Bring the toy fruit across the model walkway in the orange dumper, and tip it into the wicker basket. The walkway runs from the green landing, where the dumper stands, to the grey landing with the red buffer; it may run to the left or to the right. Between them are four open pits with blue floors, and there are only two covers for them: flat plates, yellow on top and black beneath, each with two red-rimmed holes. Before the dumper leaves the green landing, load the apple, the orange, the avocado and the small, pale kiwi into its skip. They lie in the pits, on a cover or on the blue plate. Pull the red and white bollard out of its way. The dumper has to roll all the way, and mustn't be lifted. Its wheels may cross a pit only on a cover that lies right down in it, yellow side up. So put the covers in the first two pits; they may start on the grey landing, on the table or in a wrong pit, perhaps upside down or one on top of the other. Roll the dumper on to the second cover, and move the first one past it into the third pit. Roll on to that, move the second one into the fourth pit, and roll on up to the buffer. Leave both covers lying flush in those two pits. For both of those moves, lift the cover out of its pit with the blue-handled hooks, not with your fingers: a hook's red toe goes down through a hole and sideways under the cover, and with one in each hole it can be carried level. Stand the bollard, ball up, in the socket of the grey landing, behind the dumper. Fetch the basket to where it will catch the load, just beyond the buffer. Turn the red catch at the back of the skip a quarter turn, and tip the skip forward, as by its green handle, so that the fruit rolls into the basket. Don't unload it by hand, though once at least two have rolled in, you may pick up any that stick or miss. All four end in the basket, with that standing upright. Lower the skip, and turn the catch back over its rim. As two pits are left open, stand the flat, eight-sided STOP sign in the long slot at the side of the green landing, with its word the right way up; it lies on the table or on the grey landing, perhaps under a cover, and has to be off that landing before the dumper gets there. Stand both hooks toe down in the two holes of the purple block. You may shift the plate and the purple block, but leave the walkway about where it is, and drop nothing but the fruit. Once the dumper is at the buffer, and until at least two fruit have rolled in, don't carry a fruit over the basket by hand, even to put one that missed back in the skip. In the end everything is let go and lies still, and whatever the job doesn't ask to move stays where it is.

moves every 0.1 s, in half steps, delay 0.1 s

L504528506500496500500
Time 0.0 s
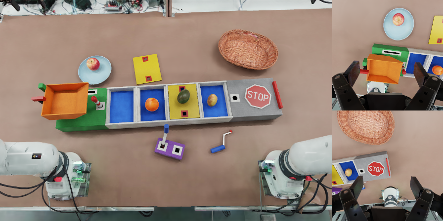C570 R641638404500599489599499489084e635588294 L374635400498600497598502518085e370586285

L508558510500494500500
L512584516502490500500
L514598516502488500500
L518600514502488500500
L516570508502490500500
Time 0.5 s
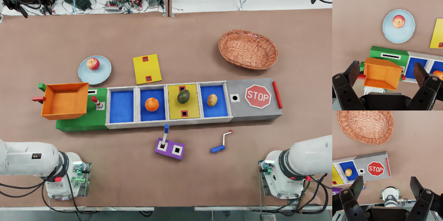C570 R641638404500599489599499489084e635588294 L374648403498600497597502522085e371586286

L518566508502490500500
L518568512502488498500
L520580514502488498500
L518564512502490498500
L520570512502490498500
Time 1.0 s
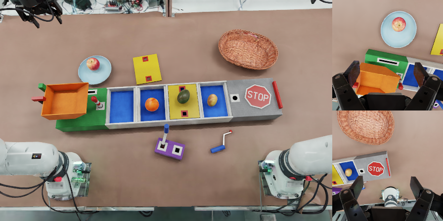C570 R641638404500599489599499489084e635588294 L376662404498600497596503527085e371587287

L522574514502488498500
L522584516504486498500
L520564512502490498500
L520568512502490498500
L520572514502488498500
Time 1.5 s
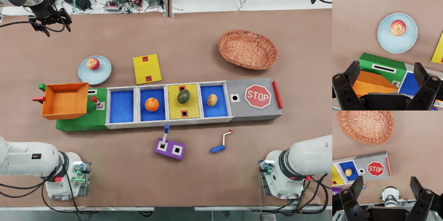C570 R641638404500599489599499489084e635588294 L377676407498600498595502532085e371588290

L522582518502488498500
L520564512502490498500
L520570514502490498500
L520572516502488498500
L522582518502486498500
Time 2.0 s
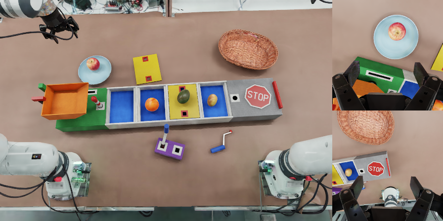C570 R641638404500599489599499489084e635588294 L379690409499600498593502537085e371589295

L520564514502490498500
L520570514502490500500
L520572516502488500500
L520582518502488500500
L516564514502490500500
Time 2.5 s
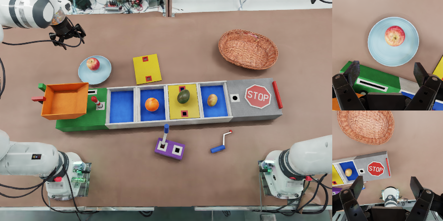C570 R641638404500599489599499489084e635588294 L382704412499600498590501543085e372592302

L516570516502490500500
L516568518502490500500
L516566516504490500500
L514562516502490500500
L512544512502492500500
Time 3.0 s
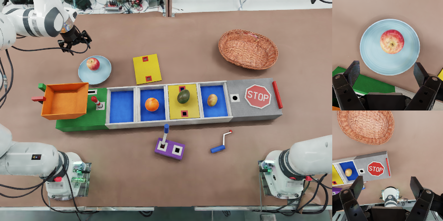C570 R641638404500599489599499489084e635588294 L383717414500600499588500547085e372595308

L510534510502494502500
L510526510502494502500
L510524510504494502500
L508522510
L506522510
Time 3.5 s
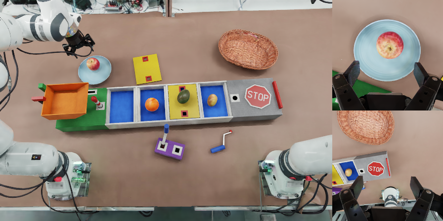C570 R641638404500599489599499489084e635588294 L385723415501600499587500550085e372597312

L504520508
L504520508502496502500
L504520508
L504514508
L504508508
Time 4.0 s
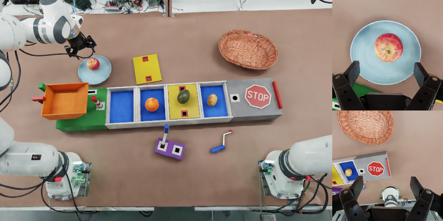C570 R641638404500599489599499489084e635588294 L385727415501600499586500551085e372598314

L504502506
L502498508
L502498506
L500498506
L498498506
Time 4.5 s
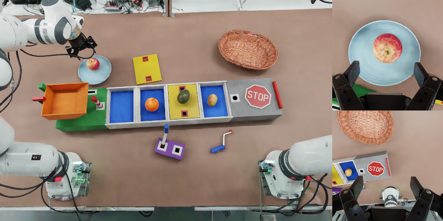C570 R641638404500599489599499489084e635588294 L386728416501600500586500551085e373599315

L498498506
L498498506
L498498506
L498498506
L498498504
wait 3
L498526502
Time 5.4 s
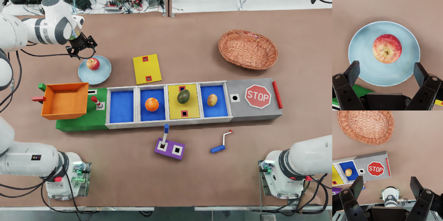C570 R641638404500599489599499489084e635588294 L386728416500600500586500551085e373599316

L498552502
L500574502
L502586500
L500566498
L500556498
L500546500
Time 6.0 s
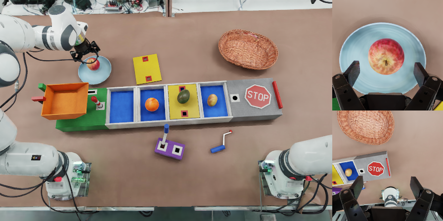C570 R641638404500599489599499489084e635588294 L386740416500600500586500551085e373603321

L500540500
L500530500
L498528500
L498524502
L498524502
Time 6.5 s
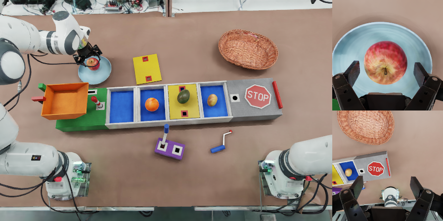C570 R641638404500599489599499489084e635588294 L386746416500600500586500551085e374606324

L498524502
L498524502
L498524502
L498522504
L498514504
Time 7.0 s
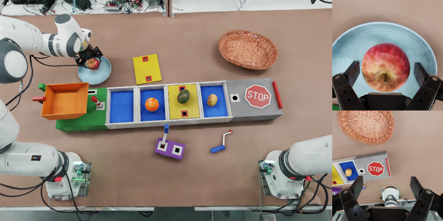C570 R641638404500599489599499489084e635588294 L386750416500600500586500551085e374608326

L498508504
L498504504
hold
hold
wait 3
L500502500500500500460
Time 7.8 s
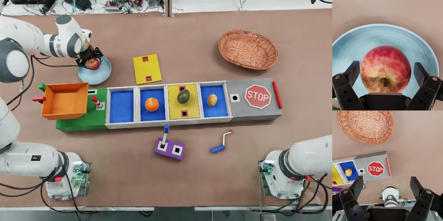C570 R641638404500599489599499489084e635588294 L386751416500600500586500551085e374609327

L502500500500500500460
L500500500500500500460
L502500500500500500460
L502500498500500500460
L502500498500500500460
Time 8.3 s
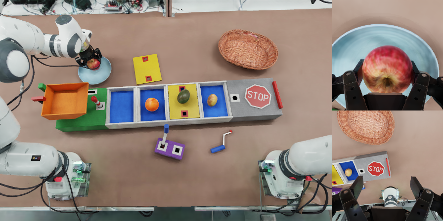C570 R641638404500599489599499489084e635588294 L386751416500600500586500551068e374609327

L502500498500500500460
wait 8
L500470498
L500440498
L500404496
L498374488
L495344476498504500490
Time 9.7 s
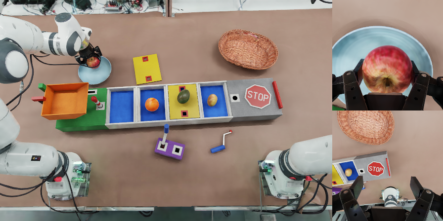C570 R641638404500599489599499489084e635588294 L386745418499600501586500551068e374606323

L493328464498508498490
L491320452496512498490
L493368452496512498490
L493372446496514496490
L493374438496516496490
